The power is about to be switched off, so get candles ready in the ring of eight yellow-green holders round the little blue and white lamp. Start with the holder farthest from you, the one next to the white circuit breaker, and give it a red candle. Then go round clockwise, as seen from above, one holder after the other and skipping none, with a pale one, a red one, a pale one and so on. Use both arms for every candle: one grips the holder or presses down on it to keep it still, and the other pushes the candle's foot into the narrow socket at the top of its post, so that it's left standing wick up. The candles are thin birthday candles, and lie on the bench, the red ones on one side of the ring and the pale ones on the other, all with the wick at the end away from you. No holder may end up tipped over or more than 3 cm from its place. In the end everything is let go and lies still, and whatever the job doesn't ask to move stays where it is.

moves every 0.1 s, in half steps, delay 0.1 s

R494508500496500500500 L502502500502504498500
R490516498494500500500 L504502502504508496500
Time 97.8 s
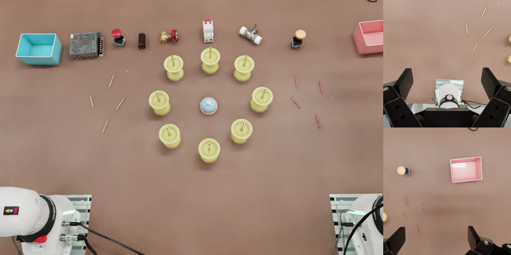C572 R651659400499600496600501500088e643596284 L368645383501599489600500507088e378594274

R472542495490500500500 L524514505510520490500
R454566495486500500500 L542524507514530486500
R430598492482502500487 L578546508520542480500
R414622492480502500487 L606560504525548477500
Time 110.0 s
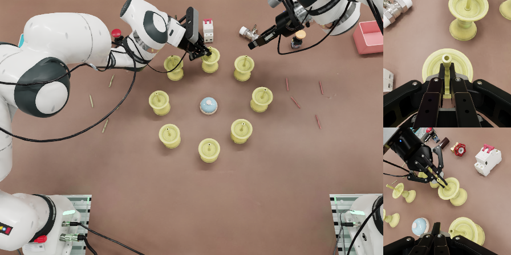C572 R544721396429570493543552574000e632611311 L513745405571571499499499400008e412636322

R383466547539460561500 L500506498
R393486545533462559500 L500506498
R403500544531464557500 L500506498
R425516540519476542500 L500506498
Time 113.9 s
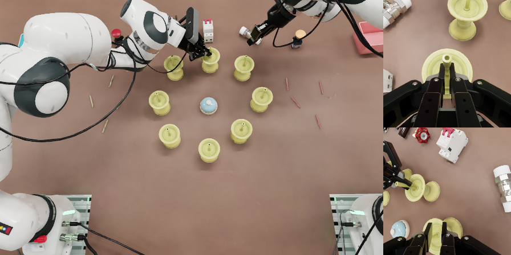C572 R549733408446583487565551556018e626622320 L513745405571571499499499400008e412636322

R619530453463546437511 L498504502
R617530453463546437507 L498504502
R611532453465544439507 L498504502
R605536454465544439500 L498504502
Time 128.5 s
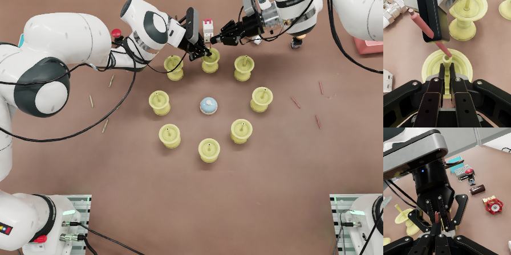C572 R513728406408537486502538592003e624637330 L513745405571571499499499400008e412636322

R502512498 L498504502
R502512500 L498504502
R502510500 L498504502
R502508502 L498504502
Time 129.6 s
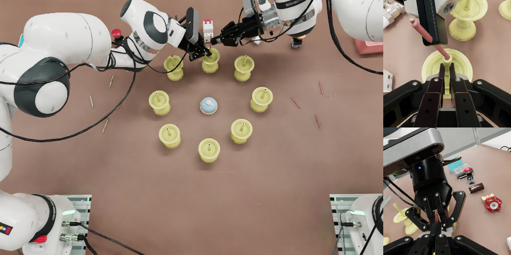C572 R514730407408537486502539592003e624638330 L513745405571571499499499400008e412636322

R502506502 L498504502
R502506502 L498504502
R502506502 L498504502
R502506502 L498504502
R502506500 L498504502
R502504500 L500504502
R502504500 L500504502
R502504500 L500504502
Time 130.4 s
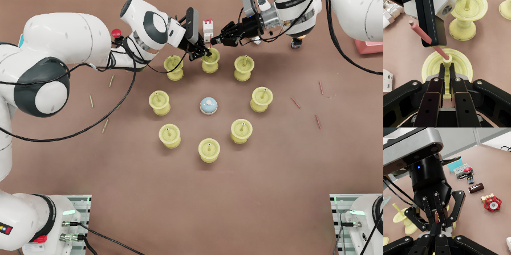C572 R514730407408537486502539592003e624638330 L513745405571571499499499400008e412636322

R502504500 L500504500
R504504500 L500504500
R504504500 L500504500
R504504500 L500504500
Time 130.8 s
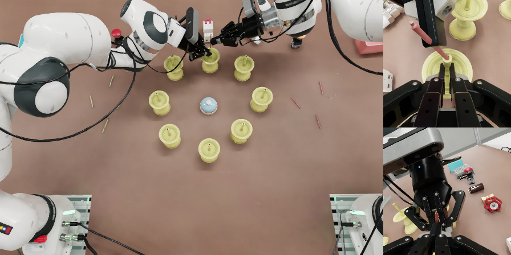C572 R514730407408537486501538592003e624638331 L513745405571571499499499400008e412636322

R504502500 L500504500
R504502500 L500504500
R502502500 L500504500
R502504498510500500497 L500504500
R502504496520500500497 L500504500
R502506494530500499497 L500504500
R502506490534504499497 L500504500
R502508488536508497497 L500504500
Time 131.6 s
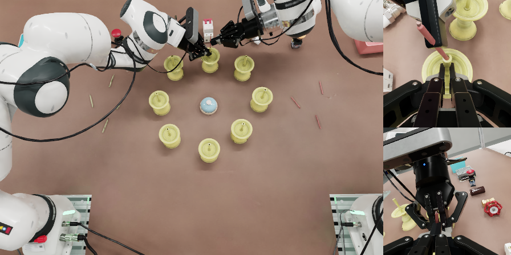C572 R513731407408537486497528596003e624638330 L512745405571571499499499400008e412636322

R506508484538510497497 L502504498
R508508480538508497496 L504504494
R511508476536508497496 L506504492
R511506478524508497496 L508504492
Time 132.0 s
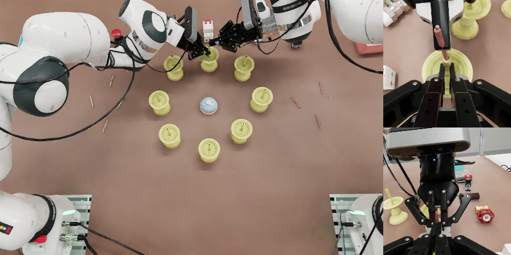C572 R512732407408539495497508600003e623635329 L512745406571571500500500400008e412636323

R512506480512508498496 L508504492
R510506482504508498496 L508504492
R512504482500508498496 L508504492
R510504484498506498496 L508504492
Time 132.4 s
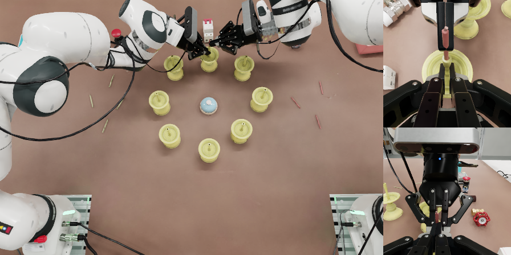C572 R512732406408539498498500600003e624634328 L512745406571571500500500400008e412636323

R510504484498506496496 L508504492
R510504484498506496496 L506504492
R510504484498506496496 L506504492
R510504484498506496496 L506504492
R510504484498506496496 L506504492
R510504484498506496496 L506504492
R510504484498506496496 L506504492
R510504484498506496496 L506504492
R510504484498506496496 L506504492
R510504484498506496496 L506504492
R506502490498506498497 L504502494
R502498496498506498496 L502500498
R502498496498506498528 L502500498500502500524
R502498496498506498529 L502500498500502500524
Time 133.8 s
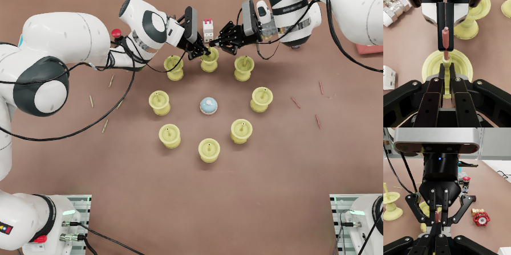C572 R512732406408539499498499600003e624634328 L512745406571571500500500400008e412636323

R502498496498506498529 L502500498500502500524
R498494492498504498518 L504494502500502500513
R496490488496504500506 L506480506
R494490486 L504478508
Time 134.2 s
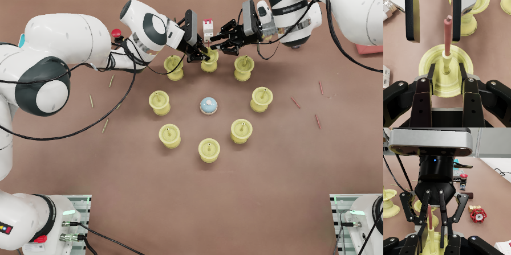C572 R513733408409541501500499600032e624634328 L511748405570571499500499400031e412637323

R498488488 L504480506
R502488492 L504482504
R506488496 L502486500
R508488498 L502490498
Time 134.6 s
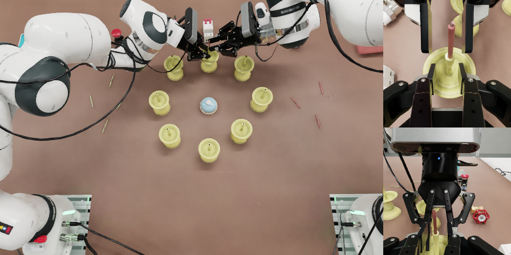C572 R512733406408540501501500600031e624634328 L512746406571571500500500400031e412637323

R506490498 L500494496
R504494498 L500498496
R506496498 L494490496
R508496498 L488482498
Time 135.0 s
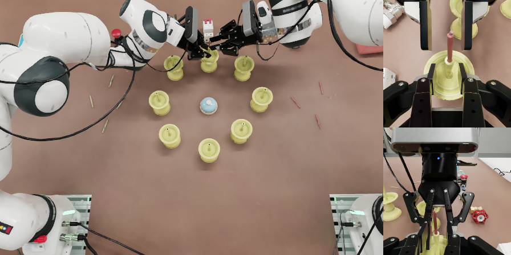C572 R513732406409541501502500600031e624632327 L512745406571571499499500400031e412636323

R520488498 L470456495
R530482499 L450432493
R548472497 L414416482490488516500
R562464491 L385406469481478528500
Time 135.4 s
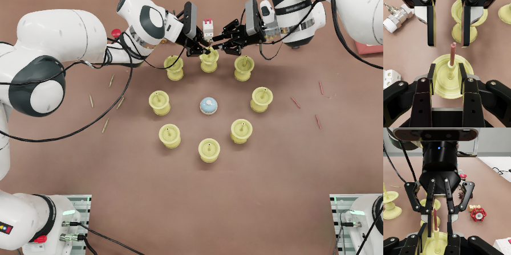C572 R516731406409541502503500600031e626630326 L510739407571571499499500400031e410632320

R582462484 L363418455473468541500
R597462478500496500500 L353432443471464549500
R611472471502494494500 L355458435469460555500
R617484463502494488500 L362480433469458555500
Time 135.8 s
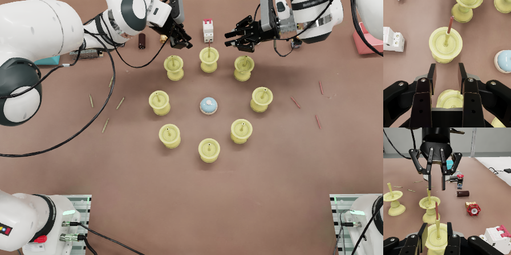C572 R528726406409541503504502600031e631624323 L492726404555584498515488402031e407618311

R613500457502492480500 L370502433469458555500
R607512451503490476500 L373516437469458555500
R589524450503490474500 L377528441467458555500
R575530452501490474500 L381532443469456555500
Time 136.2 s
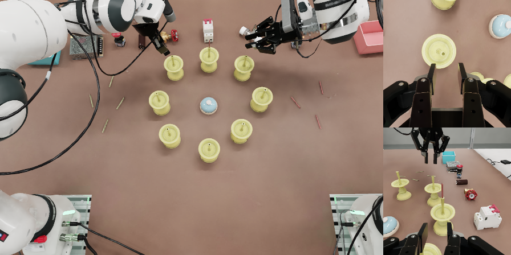C572 R545726402413549504505500600031e636616316 L471725395528596491541480411031e406611302

R555538459499492476500 L385540445469458553500
R541544469501494476500 L391544447469458553500
R519542478500494482500 L395554448469460553500
R502540486500494486500 L399564454469460555500
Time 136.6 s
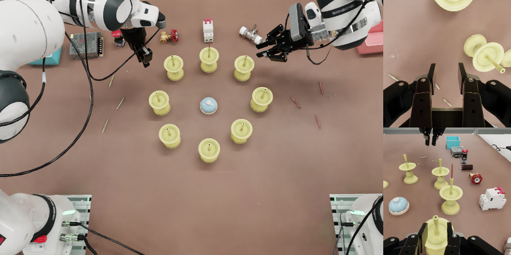C572 R554731396418557503504501600031e636612312 L452730385503597477566481427031e407611302

R492530494500494490500 L407578460471462553500
R486522500502494492500 L413588464471464553500
R488518504502494494500 L425594470475468547500
R490514506502494494500 L437594473477474541500
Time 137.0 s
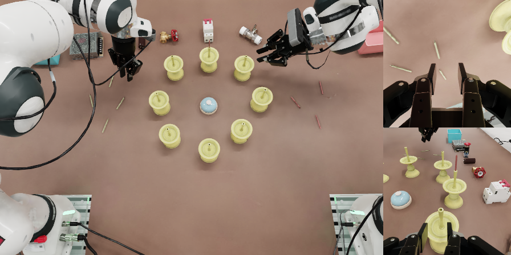C572 R555734394420560503504501600031e636612312 L435739375483590460583491446031e410616306

R492512508502494496500 L454588481485484528500
R492512508502494496500 L468580485492492516500
R492512508502494496500 L484560494496498508500
R492512508500494496500 L494542500
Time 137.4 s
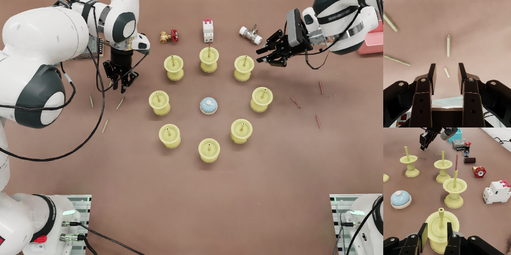C572 R555734394420560503504501600031e635612312 L427751370475583449589499455031e414624312

R492512508500494496500 L502526508
R492508512 L504518512
R494506512 L506514512
R496506510 L506514512
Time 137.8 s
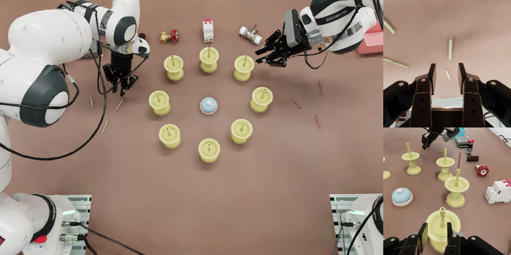C572 R554735393422562501501500600031e635612312 L426754369474582448589500455031e415625313

R498506506 L506514510
R500504504 L504512506
L504508504
R500496498 L504504502
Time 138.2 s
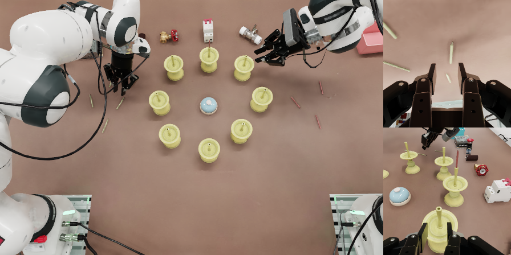C572 R554736395422562501501500600031e634613314 L426755371474583450589501455031e415626314

R500494496
R500494496
R500494496
R500494496
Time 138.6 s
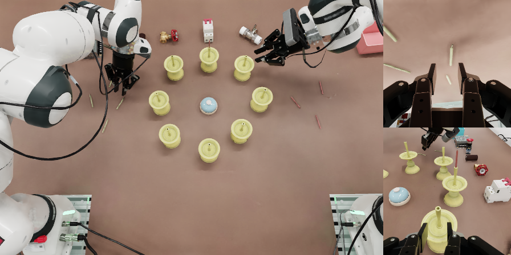C572 R554736395422562501501500600031e634614314 L426756371473583450589501454031e416626314

R500494496
R500494496
R500494496
R500494496
R502494498
R502494498
R498502498 L498502492
R492508498 L496506486
R480524496 L491518476
R468536497 L487528466
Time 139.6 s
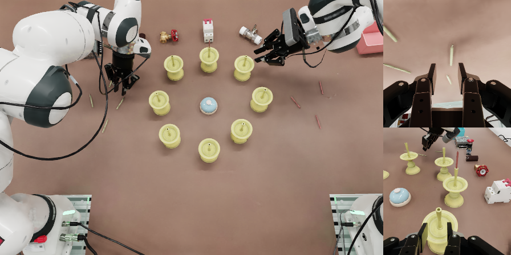C572 R553736395421562500501501600031e634614314 L426756371473582450589501454031e416626314

R468540497 L489528468
R466548503 L491528472502502498500
R468548511 L495526476
R468546515 L499522478
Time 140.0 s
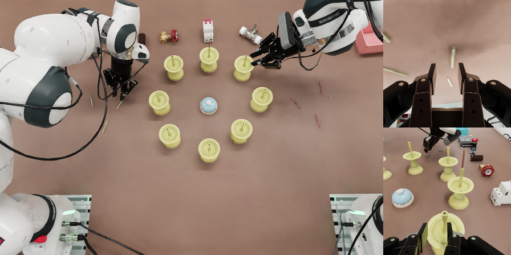C572 R550738392421562498499502600031e633615315 L424760367473582449589501454031e416626314

R474538519504506500500 L500516482
R476534519504506502500 L500514486
R478532519504506502500 L502516488
R480528518504506502500 L502514490
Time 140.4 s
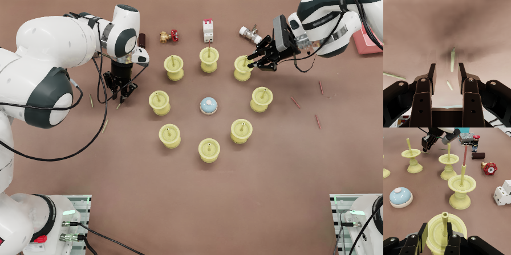C572 R547741392422562498499502600031e632617317 L423762366473582450588501453031e416626314

R484524518504506502500 L502514492
R486522518504506502500 L504514492
R488520518506506502500 L504514494
R488520518506506502500 L504514494
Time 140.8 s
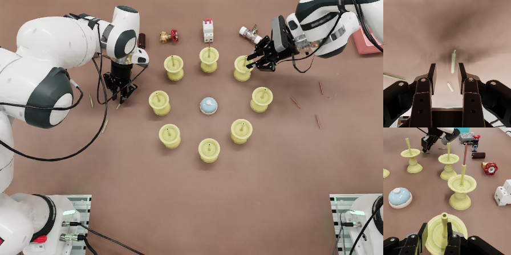C572 R546742392422562498499502600031e632618318 L423763366473582450588501453031e416627314

R488520516506504502500 L506514492
R490520512 L506514492
R494516510 L506512494
R496508508 L506512494
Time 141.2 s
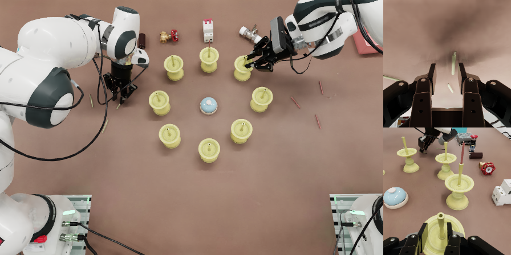C572 R545744394421562500500500600031e631619319 L423764366473582450588501453031e416627314

R500500504 L506514494
R500494502 L506514494
R502494498 L506514494
R502494498 L506512494
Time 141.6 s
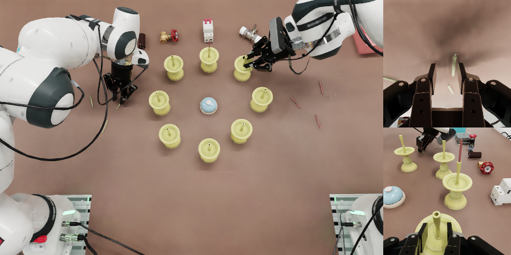C572 R545745395421561501501500600031e631620320 L423764366473582450588501453031e416627314

R502496496 L508512494
R502496496 L506510494
R502496496 L506510494
R504496496 L506510494
R504496496 L506510494
R504496496 L506510494
R504496496 L506510494
R504496496 L506510494
R504496496 L506510494
R504498496 L506510494
R504498494 L506510494
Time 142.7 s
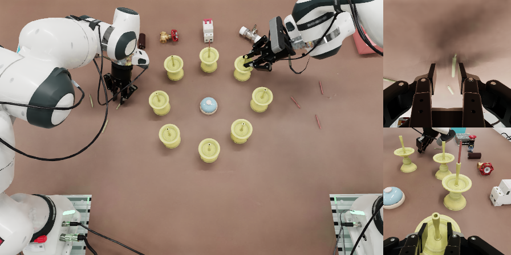C572 R544745395421561501501499600031e631620320 L423765366473582450588501453031e416627314

R504500494 L506510494
R502500496 L506510494
L506510494
L506510494
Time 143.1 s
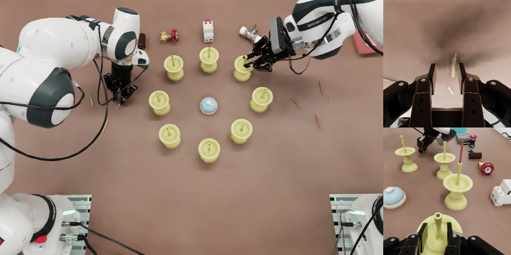C572 R545745394421561501501500600031e631620319 L423765366473582450588501453031e416627314

L506510494
L506510494
L506506494
L506500494
R502500500498502500468 L506500494500498498468
R502500500498502500468 L506500494500498498468
R502500500498502500469 L506500494500498498469
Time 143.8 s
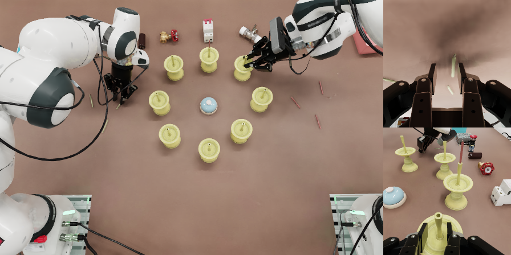C572 R545745394421562501501500600024e631620319 L423765366473582450588501453022e416627314

R500500500498502500483 L500502494500498500486
R500500500498500500491 L498502494
R500500500500500500492 L498502494
R500500500500500500492 L498502494
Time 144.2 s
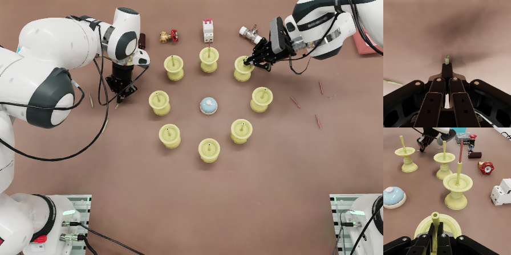C572 R545745394421562501501500600008e631620319 L424765366473583450588500453003e416627314

L498502494
L498502494
L498502494
L498502494
R500502500 L500490494
R500504500 L502478496
R500506500 L518452500504500492497
R500508500 L534424505508502486497
R500508500 L564390516515504474497
R500508500 L584362520519508462497
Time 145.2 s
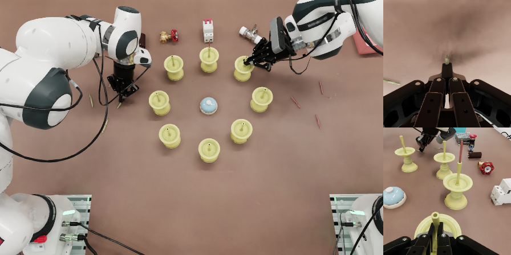C572 R545745394421562501501500600008e631620319 L428762366476585452588498452003e415624312

R500508500 L601350524523510455497
R500508500 L607350525525512453497
R500508500 L611360525525512453497
R500508500 L615370525525512453497
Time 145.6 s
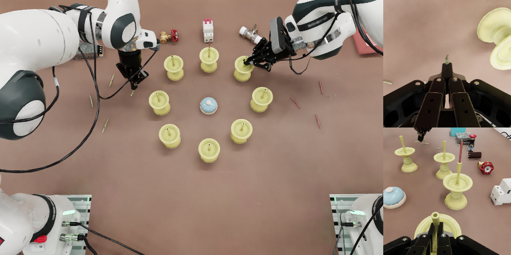C572 R545745394421562501501500600008e631620319 L445743371494593464584485447003e410613304

R500508500 L619382527523512453497
R500508500 L621388531523512453497
R500508500 L625394533525514451497
R500508500 L627396535525514451497
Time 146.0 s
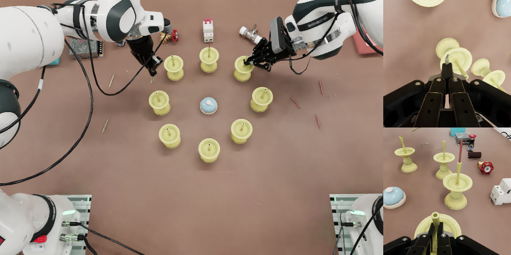C572 R545745394421561501501500600008e631620319 L466727376517596477575472440003e406607296

R500508500 L631400537527514451497
R500508500 L635404537527514451497
R500508500 L641408541527516451497
R498508500 L645414543527516451497
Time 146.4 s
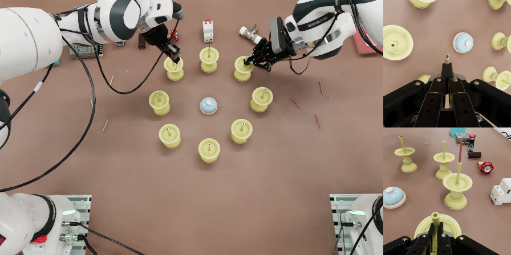C572 R545745394421561501501500600008e631620319 L487714380541590489563463432003e405605294

R500508500 L651424550529516449497
R500508500 L657438554529516449497
R500508500 L663464558529518447497
R500508500 L669486562529518447497
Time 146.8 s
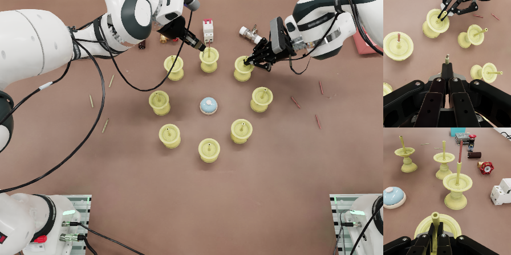C572 R545745395421561501501500600008e631620319 L509704384564577499548459422003e407607296

R500508500 L663524564529516449497
R500508500 L656554566527514449497
R500508500 L625580559519512462497
R500508500 L597592554513508474497
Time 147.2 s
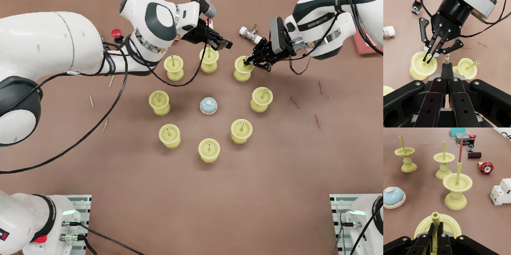C572 R545745395421561501501500600008e631620319 L530710388580560503532461414003e413617306

R500508500 L567578550506504484497
R500508500 L549558543506502488497
R500508500 L537528535506502488497
R500508500 L529506527506502490497
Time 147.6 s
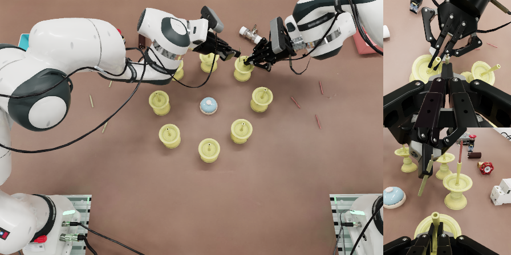C572 R545745395421561501501500600008e631620319 L538728392583556502529461413003e418630315

R500508500 L525486523504502490497
R500508500 L524476521504502490497
R500506500 L522472521504502490497
R500508500 L522472519504502492497
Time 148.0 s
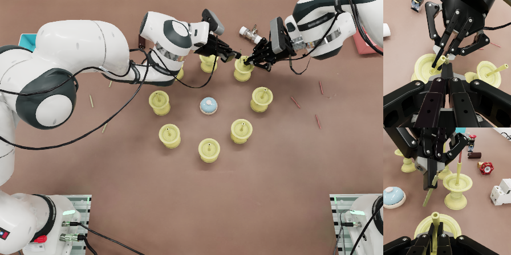C572 R545745395421561501501500600008e631620319 L538730393583556503529461413003e419633317

R500508500 L520474516504502492497
R500506500 L520476516504502492497
R500506500 L518480514504502492497
R500506500 L512488510502502494497
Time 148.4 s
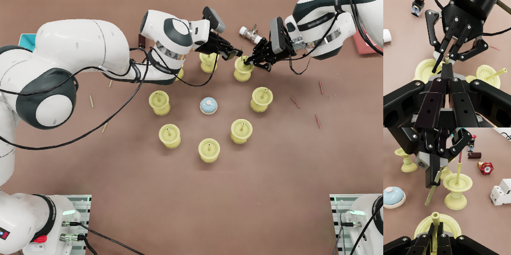C572 R545745395421561501501500600008e631620319 L540728394584554503528462412003e419634317

R500506500 L508496504
R500506500
R500506500
R500506500 L500498496
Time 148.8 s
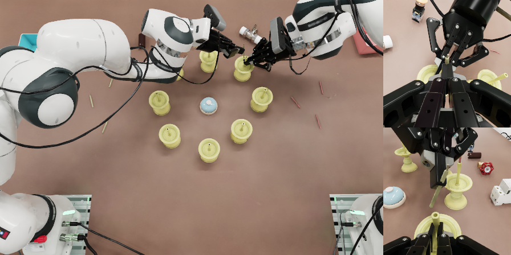C572 R545745395421561501501500600008e631620319 L541727395585553504527462412003e419635318

R500506500 L498498496
R500506500 L498498498
R500506500
R500506500
R500506500
R500506500
R500506500
R500506500 L504494500
R500506500 L512490502
R500506500 L514492504
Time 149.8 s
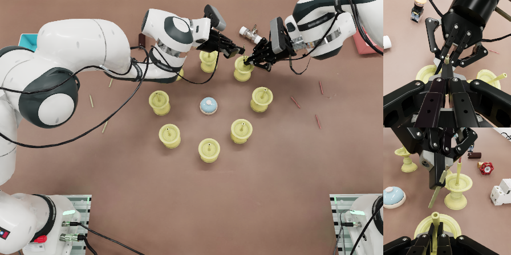C572 R545745395421561501501500600008e631620319 L541727395585552503526462412003e419635318

R500506500 L518498506
R500506500 L514502504
R500506500 L512508502
R500506500 L510510500
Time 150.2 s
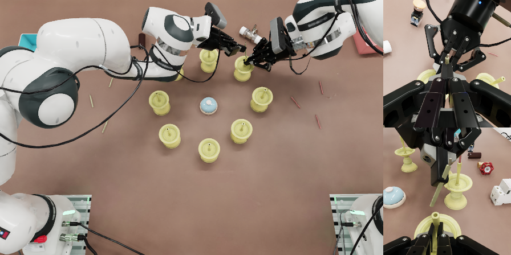C572 R545745395421561501501500600008e631620319 L542725396586551503526462411003e419635318

R500506500 L510512500
R500506500 L510510500
R500506500 L510510500
R500506500 L508510500
R500506500 L504510502
R500506500 L500508506
